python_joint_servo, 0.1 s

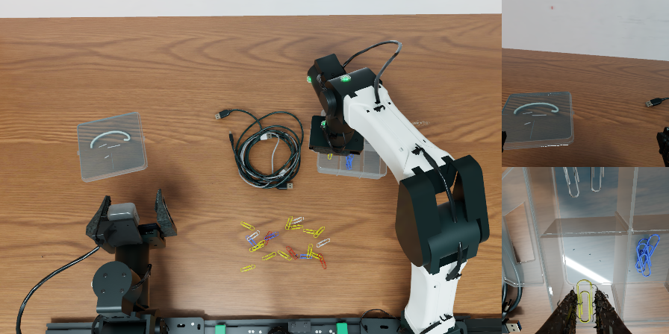R joints 22 121 96 -66 0 28, 374 -109 66, -1 -1 -100, -13 -99 1, 7. L joints 1 1 1 -8 -5 -3, 240 270 166, 99 11 -13, 12 -99 2, 86. Camera 41 30 897, 34 3 -94, 1 -100 -3
right.servo_j([0.384, 2.103, 1.667, -1.144, -0.007, 0.492])
right.gripper.move(0.007)
left.servo_j([0.009, 0.017, 0.015, -0.134, -0.079, -0.047])
left.gripper.move(0.086)

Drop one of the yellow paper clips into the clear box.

right.servo_j([0.383, 2.106, 1.600, -1.099, -0.013, 0.490])
right.gripper.move(0.000)
